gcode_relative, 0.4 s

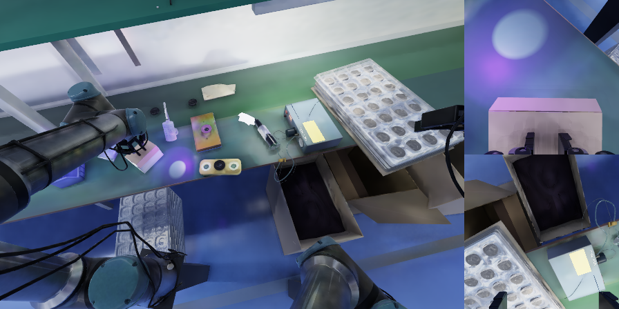R 376 -370 404, 47 3 -88, 2 100 5, 88. L 439 496 88, -4 -8 -100, -89 46 0, 26. Camera 77 -6 749, 49 14 -86, 14 -99 -8

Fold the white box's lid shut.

T2 G91 G1 X0.5 Y0.2 Z-0.1
